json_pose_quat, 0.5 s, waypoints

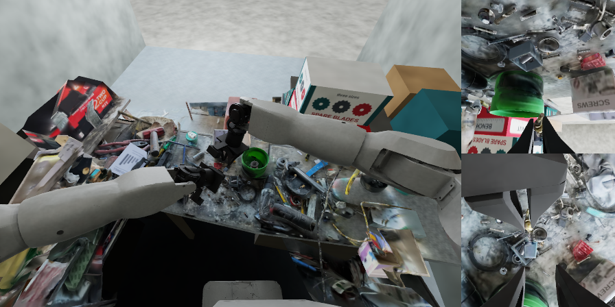R 550 74 163, -24 25 -94, 73 69 0, 27. L 505 101 125, 47 -41 -78, 62 78 -4, 8. Base. Head 0 55. Camera 162 58 767, 57 0 -82, -1 -100 -1
{"right": {"position": [0.550, 0.074, 0.163], "rotation": [0.161, -0.390, -0.904, -0.069], "gripper": 0.027}, "left": {"position": [0.505, 0.101, 0.125], "rotation": [0.305, 0.306, 0.893, -0.127], "gripper": 0.008}, "base": [0.000, 0.000, 0.000], "head": [0.000, 0.966]}

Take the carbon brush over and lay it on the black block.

{"right": {"position": [0.550, 0.074, 0.161], "rotation": [0.158, -0.388, -0.905, -0.069]}, "left": {"position": [0.507, 0.102, 0.126], "rotation": [0.307, 0.305, 0.892, -0.127], "gripper": 0.003}, "head": [0.000, 0.970]}
